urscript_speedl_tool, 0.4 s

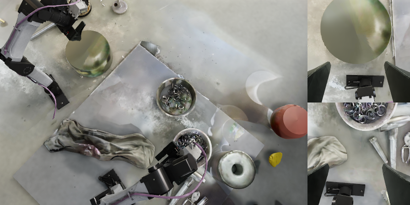R 88 949 -31, 35 89 30, 66 -1 -75, 87. L -365 946 563, 36 90 26, 62 -2 -79, 87. Camera 1242, 1 97 23, 100 -1 0

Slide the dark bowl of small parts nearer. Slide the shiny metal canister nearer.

speedl(in_tool([0.126, -0.057, 0.246, 0.55, 0.01, -0.94]), a=5) # right
rq_move(0) # right
speedl(in_tool([0.043, -0.008, 0.144, 0.03, -0.21, -0.06]), a=5) # left
rq_move(0) # left
